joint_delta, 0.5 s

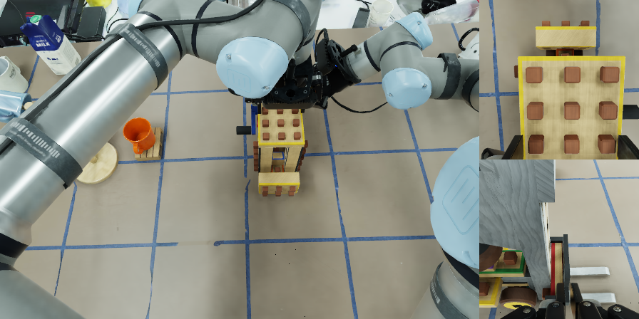R joints 82 -59 93 -118 -46 -100, 662 -143 116, 1 71 -70, 100 -2 -1, 10. L joints -119 -120 -66 -84 90 152, 549 -86 241, 0 0 -100, 3 100 0, 87. Camera 177 -20 802, 42 4 -91, -2 -100 -5

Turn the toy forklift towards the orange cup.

R500500500500500500499 L501500495505500500501
